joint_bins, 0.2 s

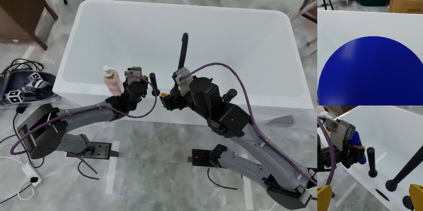R joints 48 60 63 -36 6 5, 233 -76 293, 64 55 -54, 65 -76 -1, 93. L joints -48 88 42 17 -40 -24, 345 84 158, 93 -6 -36, -4 -100 6, 42. Camera -33 -27 837, 33 1 -94, 7 -100 1

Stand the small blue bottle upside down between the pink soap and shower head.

128 128 128 128 129 128 255 128 131 126 132 128 128 86
